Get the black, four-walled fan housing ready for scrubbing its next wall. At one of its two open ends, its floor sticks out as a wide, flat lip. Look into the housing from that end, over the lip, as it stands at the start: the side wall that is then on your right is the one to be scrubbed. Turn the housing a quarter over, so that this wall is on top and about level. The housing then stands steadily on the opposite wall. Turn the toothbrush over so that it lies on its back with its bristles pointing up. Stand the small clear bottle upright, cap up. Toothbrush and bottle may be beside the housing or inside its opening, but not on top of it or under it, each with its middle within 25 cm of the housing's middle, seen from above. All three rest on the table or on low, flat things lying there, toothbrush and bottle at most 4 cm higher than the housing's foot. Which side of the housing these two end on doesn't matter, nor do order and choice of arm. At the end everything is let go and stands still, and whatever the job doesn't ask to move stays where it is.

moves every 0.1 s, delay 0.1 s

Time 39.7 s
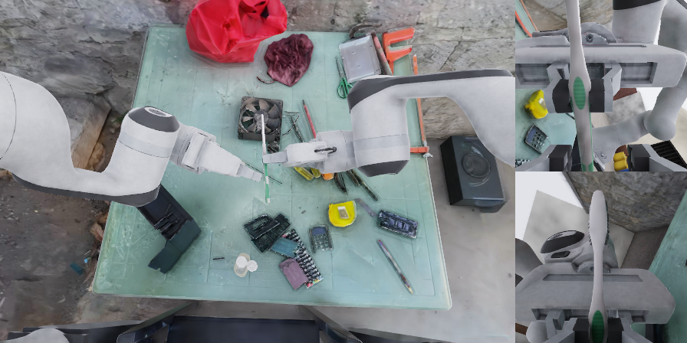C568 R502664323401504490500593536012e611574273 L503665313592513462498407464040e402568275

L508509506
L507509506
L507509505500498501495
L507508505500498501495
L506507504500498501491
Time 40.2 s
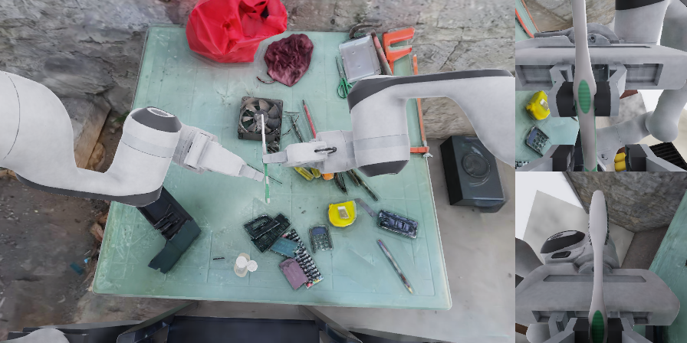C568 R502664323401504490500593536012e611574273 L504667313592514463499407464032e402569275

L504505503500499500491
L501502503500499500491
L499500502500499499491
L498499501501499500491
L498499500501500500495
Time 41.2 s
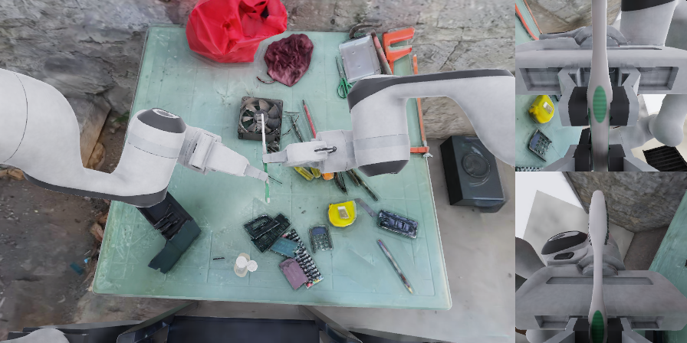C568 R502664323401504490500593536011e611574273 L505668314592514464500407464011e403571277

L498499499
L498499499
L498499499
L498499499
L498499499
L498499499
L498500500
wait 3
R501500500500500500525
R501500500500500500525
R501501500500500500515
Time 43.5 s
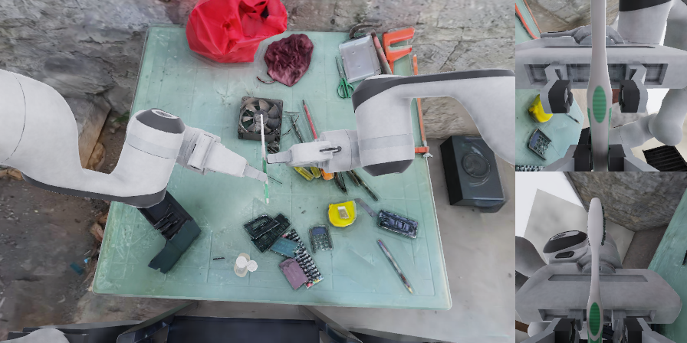C568 R508664324401504489499593537035e613573271 L504668314592514464500407464011e402570276

R572495509 L471512509497499517500
R558495506 L469520508495498526500
R542495502 L470525508494497533500
R520496499 L473527507493497537500
R506497497 L475528505493497538500
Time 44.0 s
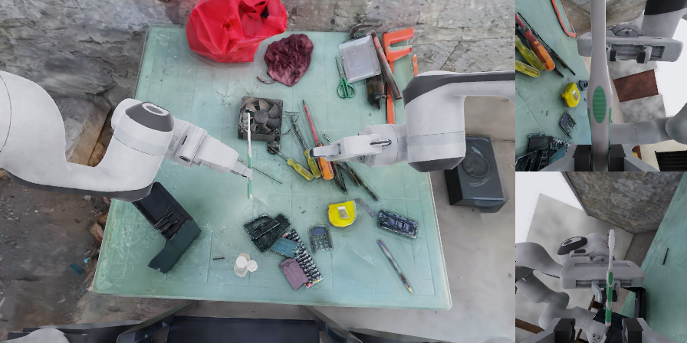C568 R530663326401503491500593536035e619570266 L494674318586537465526409469011e402567273

R500498497 L475528506493496538500
R499499497 L474529507493496538500
R499499498 L473529508494495538500
L474529510494495537500
L475529511494495537500
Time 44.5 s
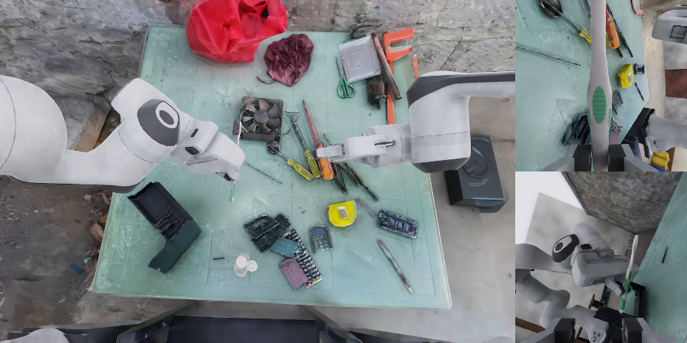C568 R530663326401504490500593536035e619569265 L485684320562569462566429477011e406566269

L477529513494495537500
L478531514495495537500
L479533515495495537500
L480535515494495536500
L480536515493496536500
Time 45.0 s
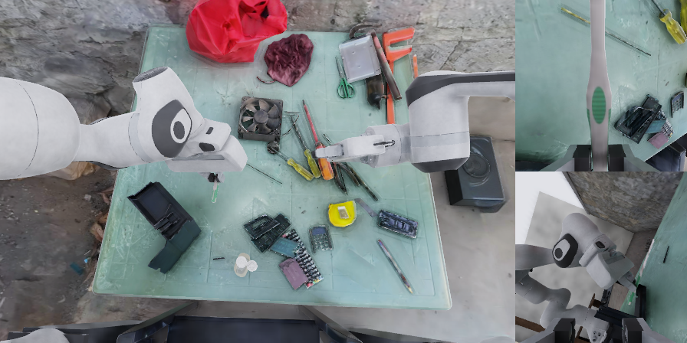C568 R529663325401504490500593536035e619569265 L474693322526588460592465484011e412568269

L481540516493496534500
L483543516494496531500
L490547514496498522500
L496549512498499514500
L500543510499500508500
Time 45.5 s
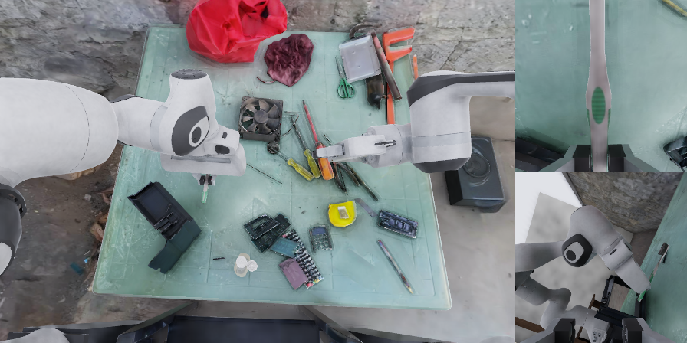C568 R530663325401504490500593536035e619569264 L468705324499589455599495489011e420576273

L501536509500500506500
L501525510501500504500
L502518510501500503500
L502513510502500503500
L502511509502500503500
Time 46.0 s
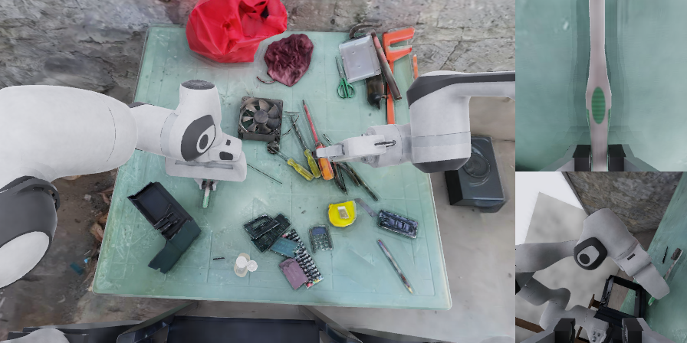C568 R530663326401504490500593536035e619569264 L468712324497589454599497489011e423582276

L502510508502501503500
L502510508502501503500
L502510507502501503500
L501510507
L501510506
L501508505
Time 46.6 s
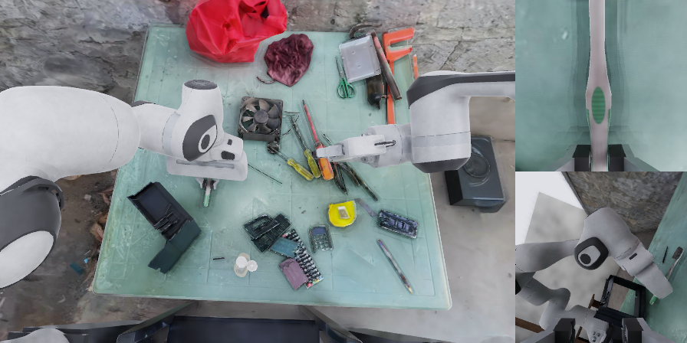C568 R530663326401504490500593536035e619569264 L468713325495589455599500489011e423583276

L501505503
L501501502
hold
L500498500
L499498499
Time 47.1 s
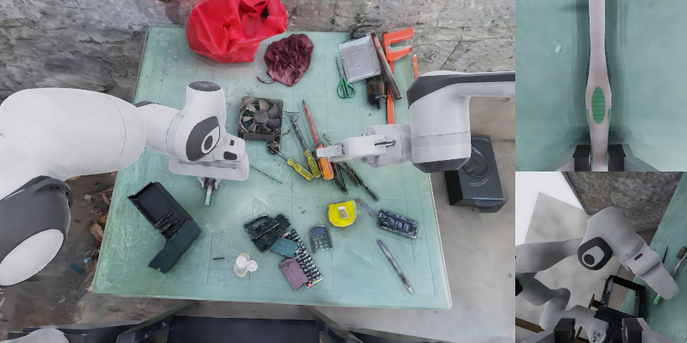C568 R530663326401504490500593536035e619569264 L468715326494589455599500488011e424585277

L499498499
L499498498
L499498498
L499498498
L499498498
L499498498
L499498498500500499519
L499498498500500499519
L499498498500500499512
L499498498
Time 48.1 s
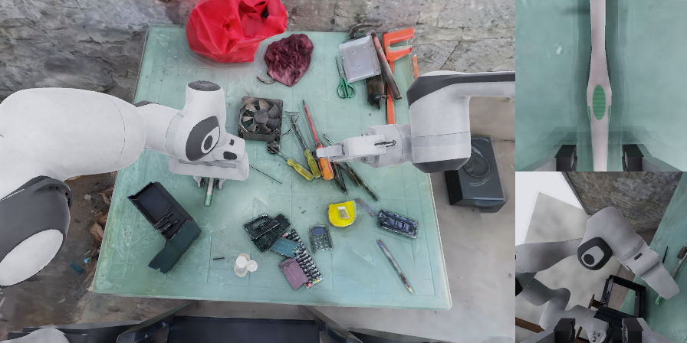C568 R530663326401504490500593536035e619569265 L468714326494589456599500489031e424585277

hold
hold
hold
hold
L501495503
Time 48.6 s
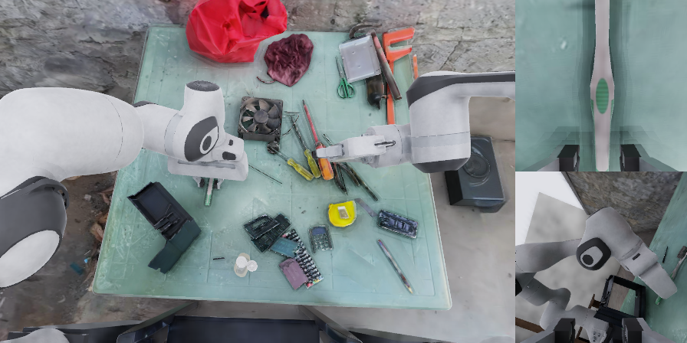C568 R529663325401504490500593536035e619569265 L468714326495590456599500489028e424583276

L502489505
L502471510
L502455515
L500441517
L498434518
L497445514498500502500
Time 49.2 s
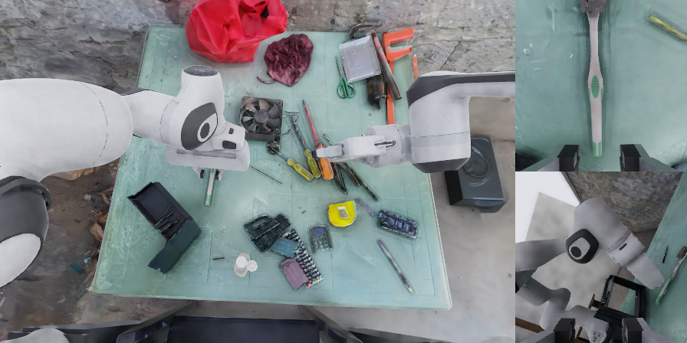C568 R529663325401504490500593536035e619569265 L470700330497590457599498488028e421579274

L497459510498499503500
L497478505497499503500
L498492503497499503500
L498499502497500503500
L498501502497500504500
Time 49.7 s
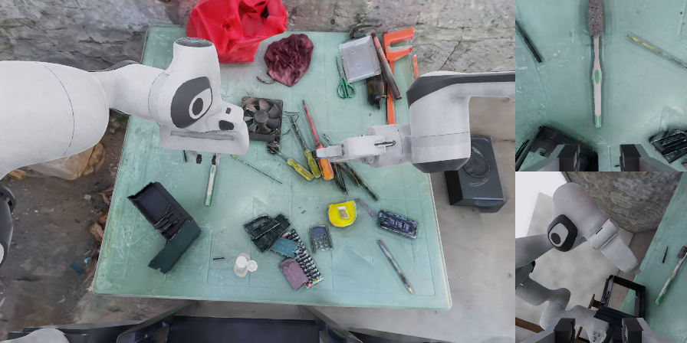C568 R529663325401504490500593536035e619569265 L469689332498590457599497488028e418574272

L498501502498500503500
L498501503498499503500
L499501504498499503500
L500502504
L501503504
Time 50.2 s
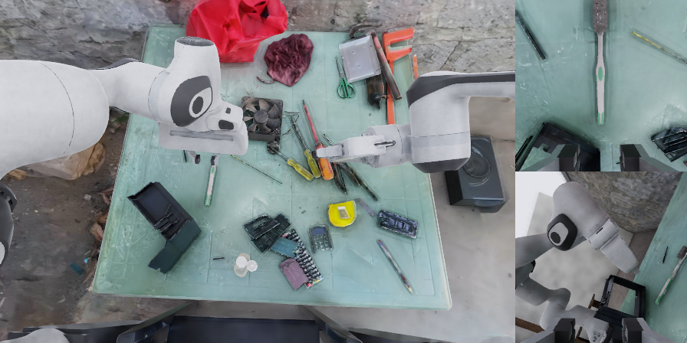C568 R529663326401504490500593536035e619569265 L469689332495589455599500489028e418574272

L501503503
L501502501
hold
hold
hold
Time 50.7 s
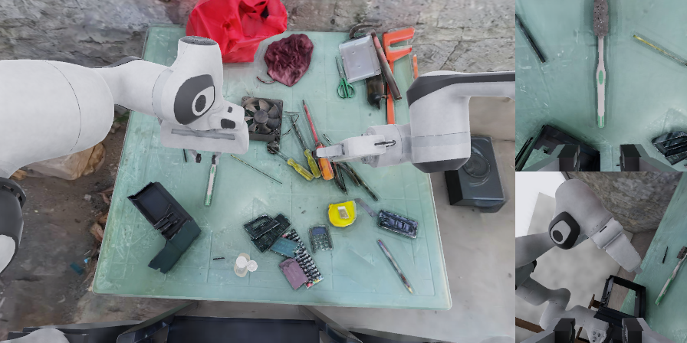C568 R529663326401504490500593536035e619569265 L469690333495589455599500489028e419575273

hold
hold
hold
hold
hold
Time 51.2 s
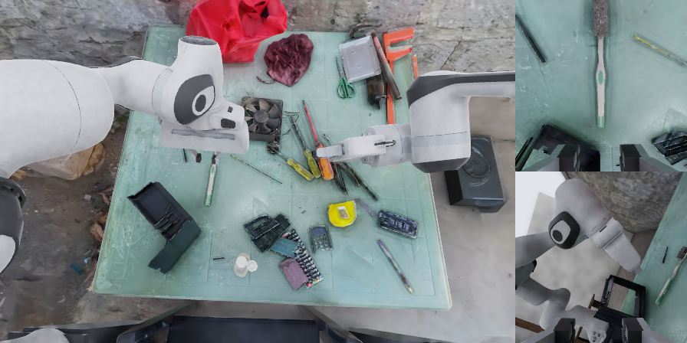C568 R529663326401504490500593536035e619569265 L469690333495589455599500489028e419575273

hold
hold
hold
hold
hold
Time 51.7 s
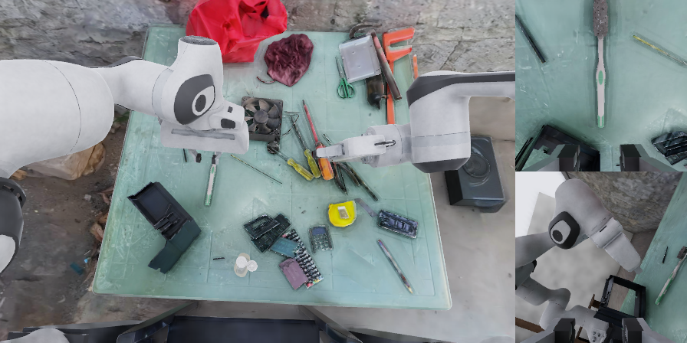C568 R529663326401504490500593536035e619569265 L469690333495589455599500489028e419575273

done
